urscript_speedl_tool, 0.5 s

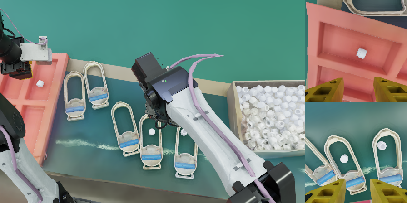R 37 673 236, 6 99 15, 95 -1 -32, 27. L -376 688 392, 5 99 10, 19 9 -98, 33. Camera 823, 0 93 38, 100 0 0

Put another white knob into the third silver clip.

halt
